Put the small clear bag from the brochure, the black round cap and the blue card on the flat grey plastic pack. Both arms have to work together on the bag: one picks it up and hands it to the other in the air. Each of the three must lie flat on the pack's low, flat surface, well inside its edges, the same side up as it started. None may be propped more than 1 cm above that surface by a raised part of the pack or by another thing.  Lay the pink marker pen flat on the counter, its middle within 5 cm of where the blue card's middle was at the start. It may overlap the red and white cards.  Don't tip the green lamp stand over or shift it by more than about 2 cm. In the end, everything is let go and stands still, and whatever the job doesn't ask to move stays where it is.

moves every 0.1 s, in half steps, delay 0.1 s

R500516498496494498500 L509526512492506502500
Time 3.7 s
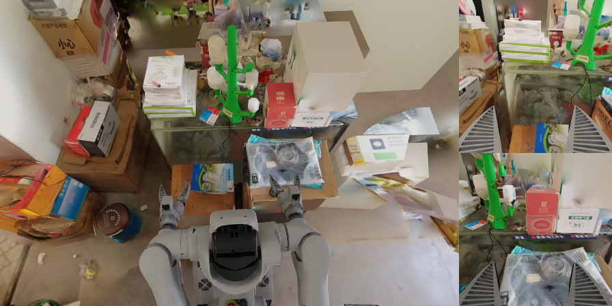C562 R561794373497537593600501503119e549743211 L431798364496540592600498505119e455743206

R502532496492490498500 L517554523486510501500
R502542494492488498500 L520560531484512503500e422578534
R500528498494492498500 L513540523490508501500e425550522
R500526498494492498500 L517540523490510501500
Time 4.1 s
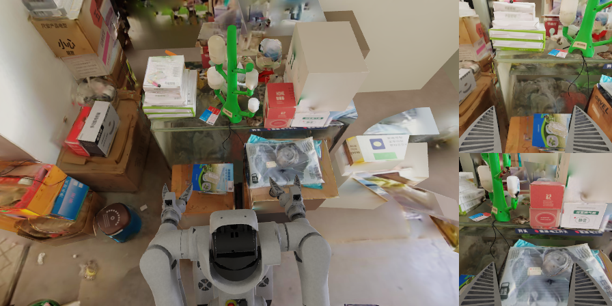C562 R562799372492541591600500509119e552745212 L434807368501548588600499500119e448752210

R500532496492488498500 L519556527484512503500
R502542494492486498500 L520564533482514503500
R500528498494492500500 L513538525490508501500
R500526498494492500500 L511538525492508504500
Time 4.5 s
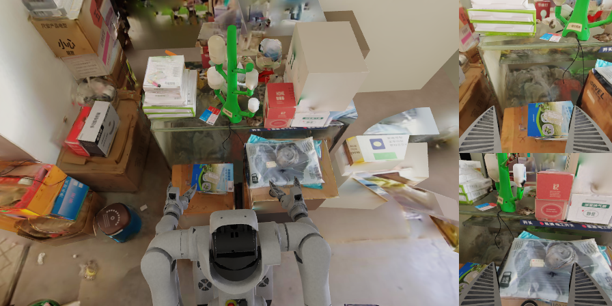C562 R562806371486546587599499517119e557749214 L438819373507557582600499492119e436765221

R502532496492488498500 L517556525488510503500
R502540494492488496500 L520564531484510503500
R500526498496492498500 L513540523490506501500
R502528498494492498500e534512510 L511538525492506502500
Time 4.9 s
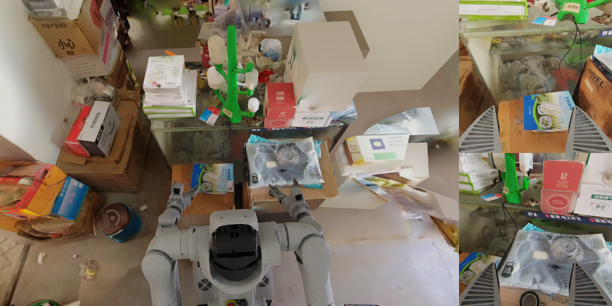C562 R562812370481550584597498523119e562752216 L441828377510564576599500486119e431772230

R504534496492488498500e541516514 L517556525490508501500
R504540494490486498500 L518564531490510503500
R502526498494492498500 L509540522494506504500
R502526498494492498489 L509540522494504502500
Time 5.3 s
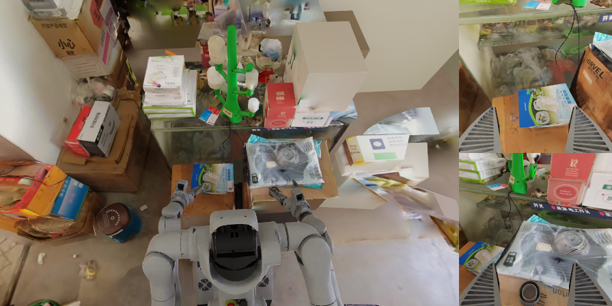C562 R563818369476555580595498531119e568755219 L445839382514568572598500481119e427778240

R502536496492488498489 L515556525492506502500
R504540496492488498500 L516564531492506502500
R502526498496492498500 L509540520496504502500
R504526498494492498492 L511540523496502502500
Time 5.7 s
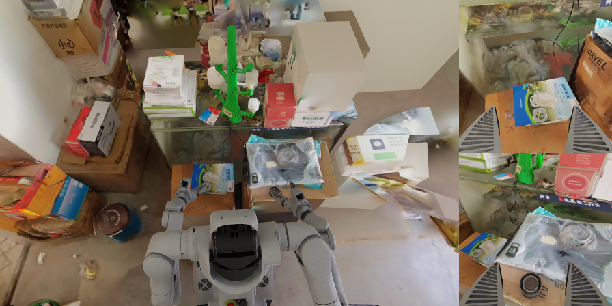C562 R563825368471559575593498538107e574758222 L448850386516572567597500477119e426782249

R504532498492488496492 L517554529496504504500
R506538496492488496500 L516560537496504504500
R506526498494492498500 L507536526
R506526498494492498490 L507536526498502502495
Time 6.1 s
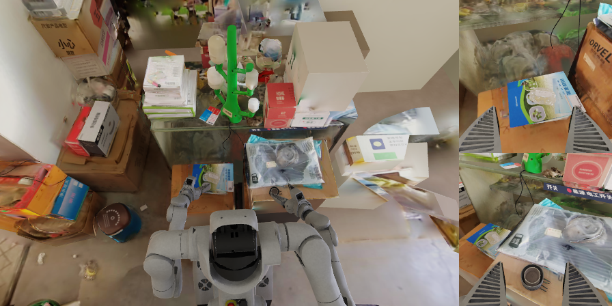C562 R563832367466563570590498544099e580760226 L452860391517575564597500475119e426785257

R506534496492488498490 L515552529498504502495
R506540496492488496500 L516560535498504502500
R506524500496492496500 L509536526
R502526498494492498490 L511536527498502502500
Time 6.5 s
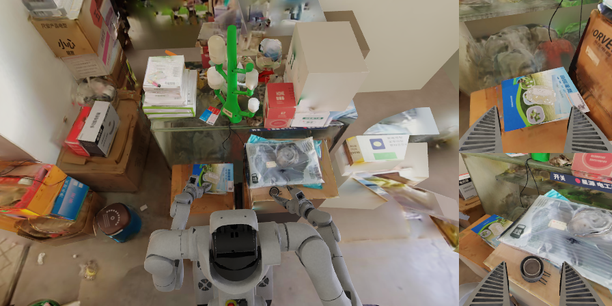C562 R564838366463567565586499551088e585761230 L454871396518576562596500473114e426787264

R500536494492488498490 L514552531496504502500
R502542494490486498495 L518560535496504502500
R502526498494492498500 L511536529
R500508502 L511536527498504502500
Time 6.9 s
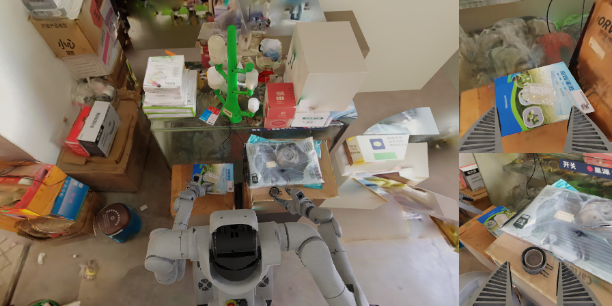C562 R565844366460571558582500557077e589763233 L458881400519578559596500470114e427788273

L514552531496504502500
L516554535498504502500
L513534529
L511528523498502502500
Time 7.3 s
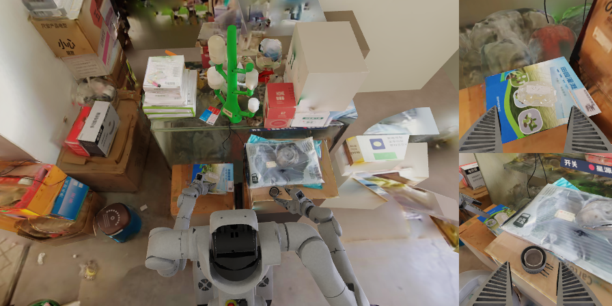C562 R564844365460571558582500557077e590763234 L461891405519580557595500468114e428789282

L511530521
L509526522500502502500
L507522518
L505516516500502502500
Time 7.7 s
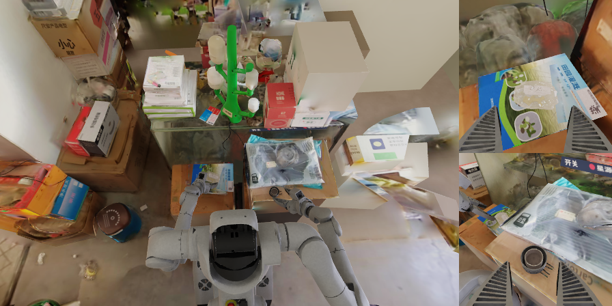C562 R564844365460571558582500557077e590763234 L462897408519581555594500467114e429789288

L505512512
L505510512
L506508508
L504506508500502500500
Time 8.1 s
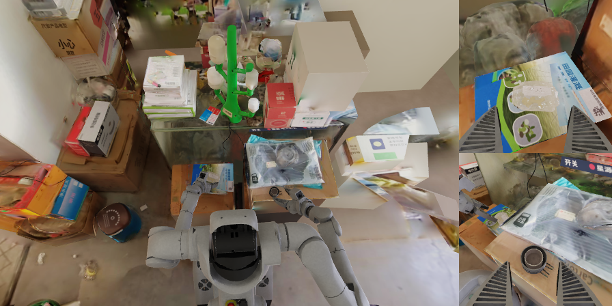C562 R564844365460571558582500557077e590763234 L463900409519581555594500466114e430788291

L504508508
L504508508
L506506506
L506502504
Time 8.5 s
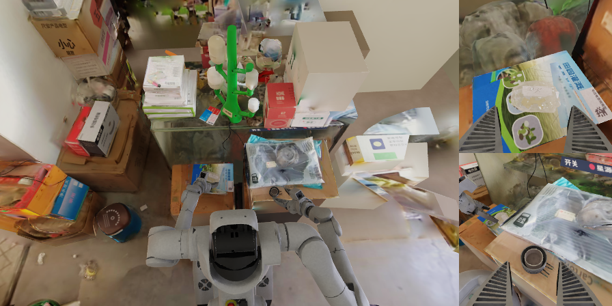C562 R564844365460571558582500557077e590763234 L463902410520582554594500466114e430788293

L504498504
L502498504
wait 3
R494518510500496500495 L505518514500502500495
R487532517500494500495 L507534522500504500495
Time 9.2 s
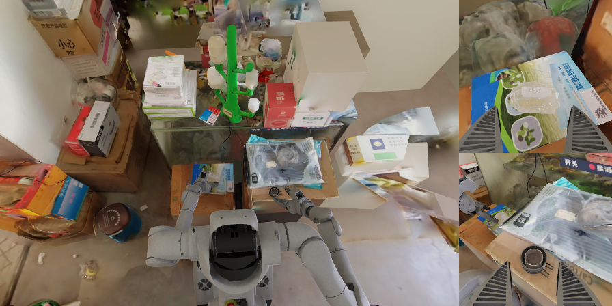C562 R564845365460571558582500557076e590763235 L464903410520582554594500465113e430788294

R489530523502494500494 L505530526500502500493
R493516518 L503514520500500500495
R495512514 L507510516
R491514514 L507514514
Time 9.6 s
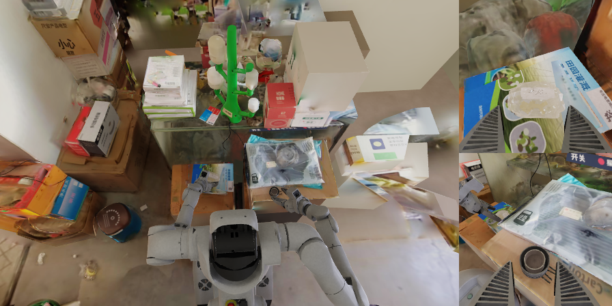C562 R562851368458571557580500560069e591766239 L464908414520582553593500464105e431786302

R493512514 L507514514
R497508512 L505508512
R498506508 L505506512
R498506508 L505506510
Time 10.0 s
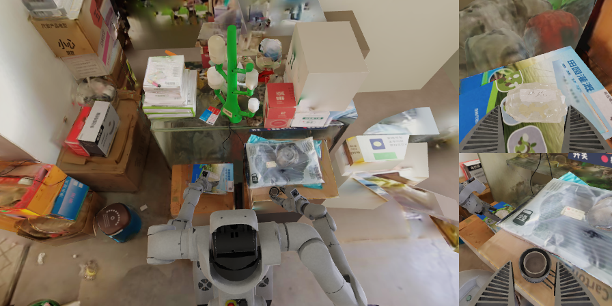C562 R560853370458571557580500560069e590768241 L465911416520582553593500464105e432784308

R498506508 L505506510
R498506508 L506506508
R496508508 L506506508
R498508508 L506506508
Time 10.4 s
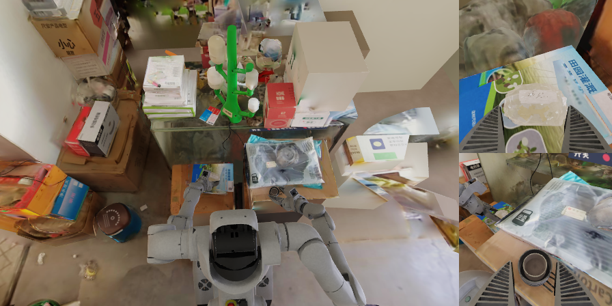C562 R559854372458571557580500560069e590769242 L466913417520582553593500464105e433783311

R500502506500500500495 L504502506500500500495
R500500504500500500495 L502498504500500500495
R500500500500500500490 L502498502500500498490
R500500500500500500490 L502498500500500498490
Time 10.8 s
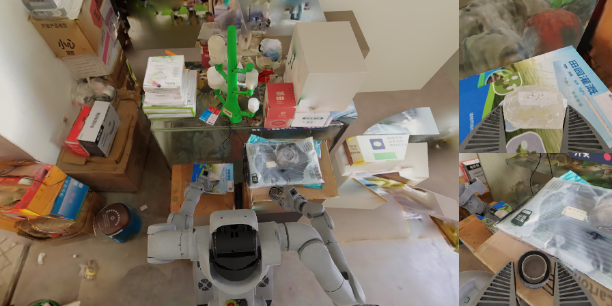C562 R559855372458571557580500560062e590770243 L466913418520582554593501464098e433782314

R500500500500500500490 L502500500500500500490
R500500500500500500490 L500500500500500500490
R500500498500500500495 L500500498500500500490
R500500498500500500495 L500500500500500500490
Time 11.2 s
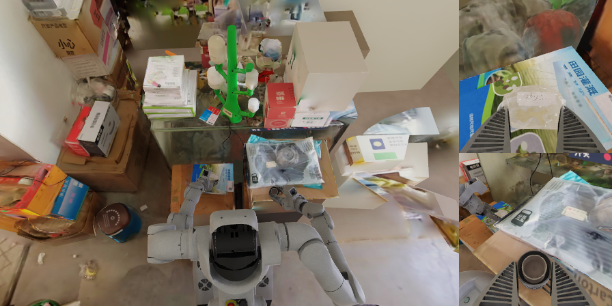C562 R559855372458571557580500560056e590770243 L466913418520582554593500464081e433782314

R500500500500500500495 L500502498500500500490
R500500500500500500505 L500502498500500500490
L500500500500500500495
L500500500500500500495
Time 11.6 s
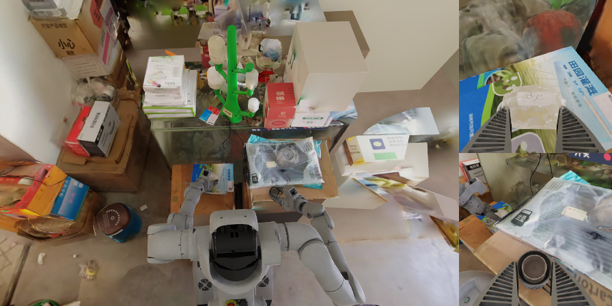C562 R559855373458571557580500560056e590770243 L466913418521582554593500464079e433782313

L500500500500500500495
L500500500500500500505
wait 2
R496472508 L498492496
R491444516 L498482494
R493444518 L499488486
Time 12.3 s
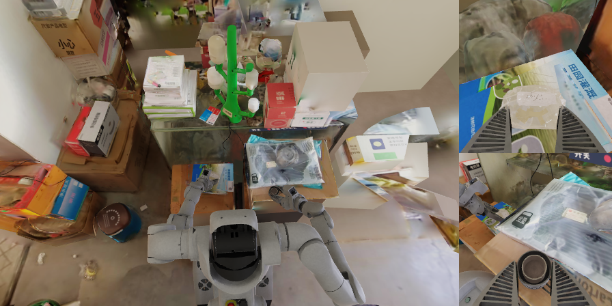C562 R558852373458571556580500560056e591770244 L466911419521581555593501464079e433783311

R485460527500488502500 L499476476
R476464543500478502500 L500456470
R477474559502472498500 L504446466498506502500
R473488561502468500500 L506442466500512502500
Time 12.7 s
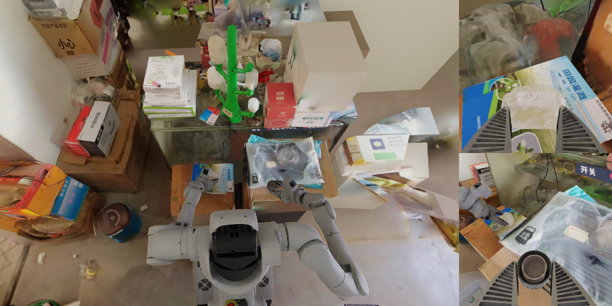C562 R554844380451571550572501569056e597771254 L468901416521581554593501462079e431786301

R482490547502476500500 L503458476500510502500
R486488549504478500500 L507458482502514504500
R473494551502472502500 L517444487504522506500
R481490551502476500500 L511450489502520506500
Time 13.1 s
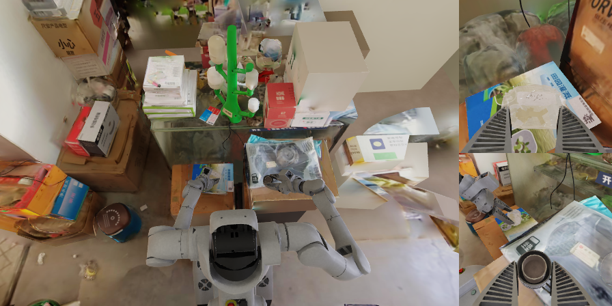C562 R549845387443571541559501580056e602772268 L471892413525580554589503454079e428787295

R485484557504478498500 L507450488502518506500
R477488557504472500500 L512440491504522506500
R485486557504476500500 L510448493504520504500
R491488556504482500500 L506448492504520506500
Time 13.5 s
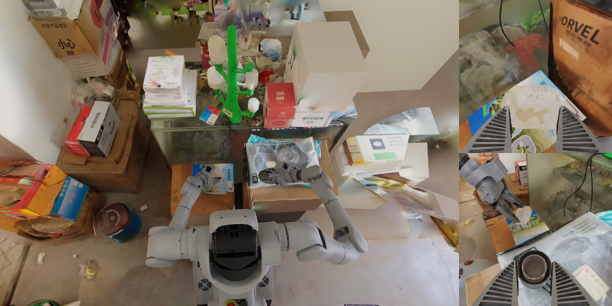C562 R544845395436571530544502590056e604773285 L475880412531580552580507441079e422786293

R488498543504484500500 L510446491504520506500
R490500538504486500500 L508448494504518506500
R493494526502492502500 L500470498502510504500
R495500516e505492516 L500476500502508502500
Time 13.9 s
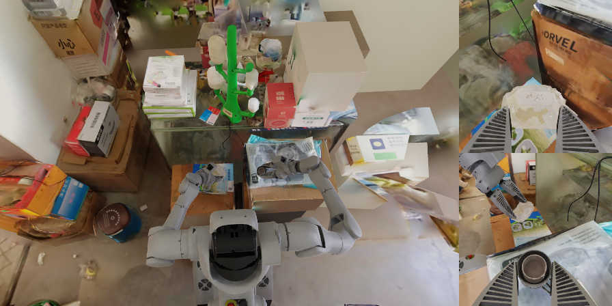C562 R542846402434571523534500594056e603773297 L478869410535580549571511431079e416784294

R496510504e508492506 L504474496500510502500
R504510506 L502472498502510504500
R500508506 L498476500502506504500
R498506504 L500484498500506502500
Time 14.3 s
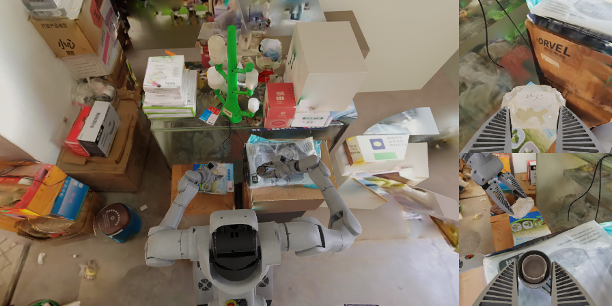C562 R542848402434571523533501594056e603773299 L479865410537579548567513427079e414782295

R498504504 L500488498
R498504502 L500488500502504502500
R498504502 L500490498
R498506502e508492504 L500490498500504502500
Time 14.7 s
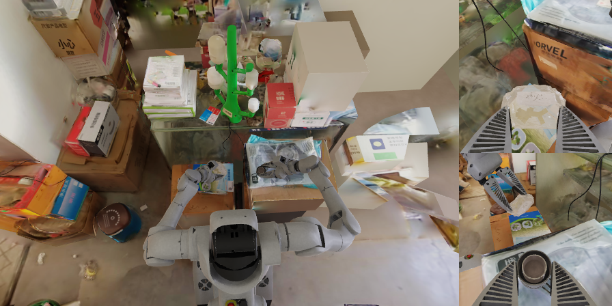C562 R542850402433571523533501594056e603773299 L480862410538579547564514425079e413781296

R498506504e508492504 L500490498
R504498508 L498490500500502502500
R502498504 L498496500
hold
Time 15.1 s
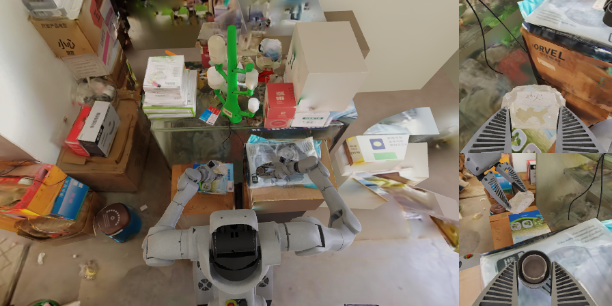C562 R542851402433571523533501594056e603772299 L481860410539579547563515423079e412781297

L496500498
L496502498
L496502498
L496502498
L496502498
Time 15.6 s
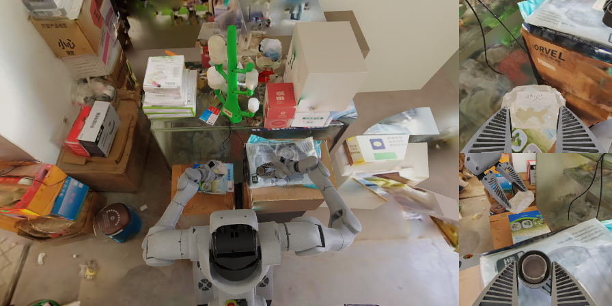C562 R542851402433571523533500594056e603772299 L481860410539580547563515423079e412781297

L496502498
L496502498
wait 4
R500500500500500500525
R500500500500500500525
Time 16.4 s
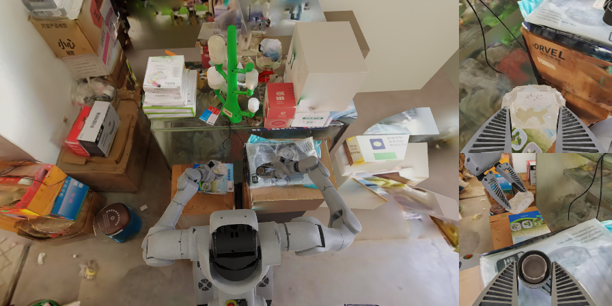C562 R542851402433571523533500594060e603772299 L480860410538580547563515423079e412781297

R500500500500500500515
hold
hold
hold
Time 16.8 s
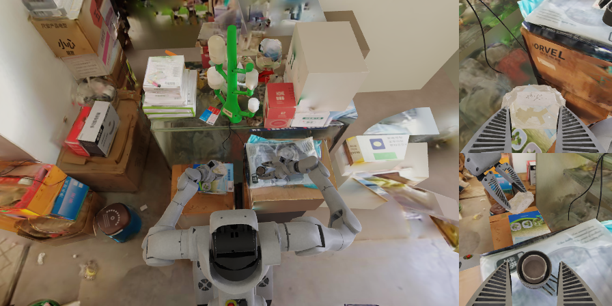C562 R542851402433571523533500594079e604772299 L480861410538580547563515423079e411780298

hold
R514470495 L516480499504516502500
R528442491 L532460500506532506500
R513438487508498500500 L538444508510540508500
R489446483514496501500 L533440514512538509500
R459452484522496503500 L535442512512538509500
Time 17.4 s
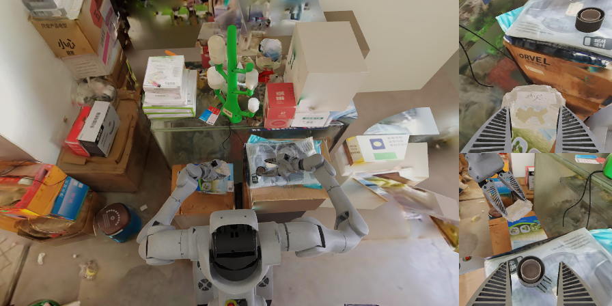C562 R543838402432568527533495594079e608768295 L488853408545580539541520411079e406775305

R439452487528496505500 L538442510512540507500
R429454482528494507514 L537440512512538507500
R431452487530494507514 L536442510512538509500
R430450491530494507523 L538442510510538508500
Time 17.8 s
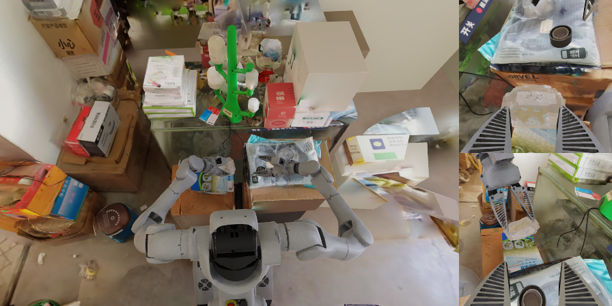C562 R532828402429560538531478593088e609768287 L495844408550581532518526405079e403769313

R430450489530496507517 L535442512510538508500
R460468494518498505509 L533446514510536506500e491448560
R486492493 L527454511510530504500e489446554
L517458515510524504500
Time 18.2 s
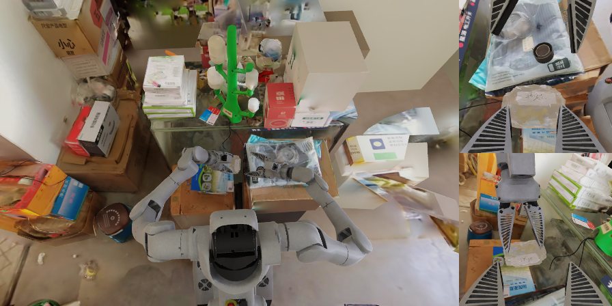C562 R522820401426550545530465589107e608770280 L502835407553582522492531405079e403762323

L511474511506514502500
L514480505502512502500
L518482497502514502500e497466530
L520478501504512500500e493460530
